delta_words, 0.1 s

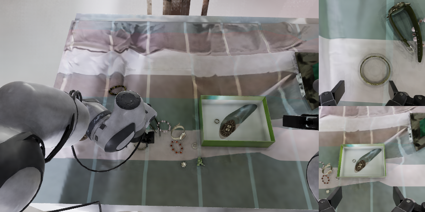R 365 568 267, 0 89 47, 100 1 -3, 88. L -90 931 335, -1 100 -1, 100 1 2, 78. Camera 964, 0 88 48, 100 0 0

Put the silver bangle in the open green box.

L right 11 down 8 away 9 cw 2 close 1
